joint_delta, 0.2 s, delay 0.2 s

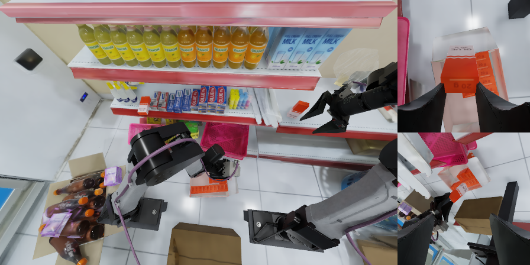R joints -28 121 104 -74 -24 3, 357 -382 526, 18 36 -91, -48 -78 -40, 71. L joints -52 133 45 37 29 32, 187 -80 285, -4 -73 -68, -100 7 -1, 35. Camera 58 4 976, 45 8 -89, 10 -99 -4

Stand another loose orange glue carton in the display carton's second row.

R559549619535618519501 L491509486417405500494
